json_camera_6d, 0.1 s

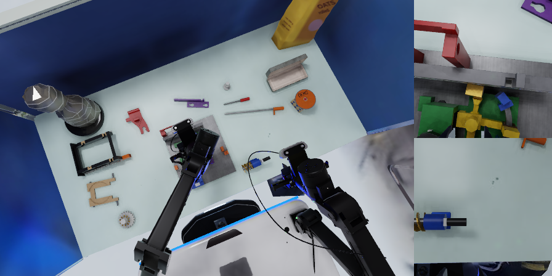R 253 84 770, -17 -30 94, 93 -36 5, 21. L -64 9 892, -25 -31 92, 88 -47 8, 21. Camera 968, 0 -15 -99
{"right": {"position": [0.253, 0.084, 0.770], "rotation": [-0.322, -0.882, -0.343, 0.932, -0.359, 0.051], "gripper": 0.021}, "left": {"position": [-0.064, 0.009, 0.892], "rotation": [-0.403, -0.829, -0.387, 0.881, -0.466, 0.080], "gripper": 0.021}}

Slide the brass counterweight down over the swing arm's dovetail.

{"right": {"position": [0.253, 0.084, 0.770], "rotation": [-0.321, -0.883, -0.343, 0.932, -0.359, 0.050], "gripper": 0.021}, "left": {"position": [-0.068, 0.003, 0.906], "rotation": [-0.344, -0.880, -0.329, 0.921, -0.384, 0.064], "gripper": 0.021}}
